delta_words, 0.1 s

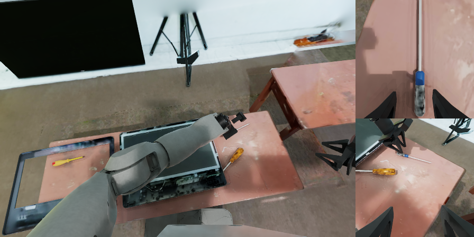R 548 645 212, -58 59 56, 69 0 72, 55. L 272 855 389, 45 86 23, 46 0 -89, 42. Base. Camera 898, 0 88 47, 100 0 0

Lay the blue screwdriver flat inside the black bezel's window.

R right 0 tipaway 0 open 1 L right 1 down 12 near 9 tipnear 1 cw 1 open 1
